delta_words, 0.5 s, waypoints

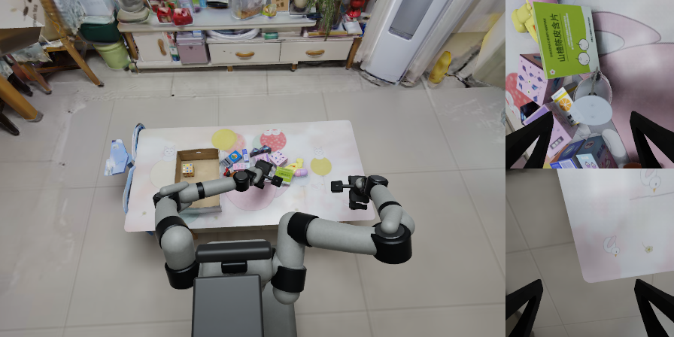R 401 1097 426, 0 100 1, 12 -1 99, 89. L 50 1202 579, 34 88 32, -39 44 -81, 75. Camera 1296, -1 89 46, 100 1 0

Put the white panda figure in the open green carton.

R right 0 tipaway 0 close 1 L right 10 down 41 away 13 tipaway 0 open 1
